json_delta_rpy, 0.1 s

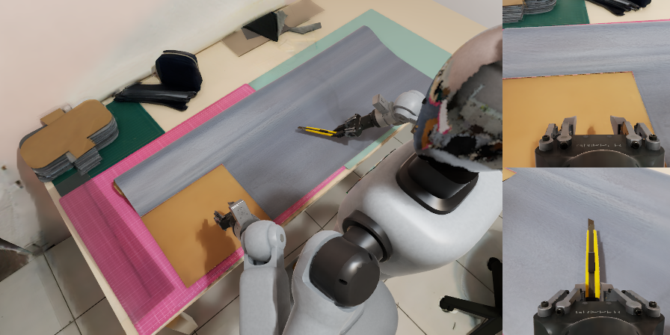R 357 -317 53, 57 40 -72, 57 -82 0, 20. L 366 231 124, 72 -8 -69, -11 -99 1, 48. Camera -2 428 1053, 39 -34 -86, -65 -76 0

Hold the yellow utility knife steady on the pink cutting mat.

{"right": {"position": {"x": 6.5, "y": 25.6, "z": 0.4}, "rotation": {"roll": 0.1, "pitch": -0.3, "yaw": -1.5}, "grip": 0.00}, "left": {"position": {"x": 9.1, "y": -15.0, "z": -1.8}, "rotation": {"roll": 0.2, "pitch": 1.5, "yaw": 1.4}, "grip": 0.21}}
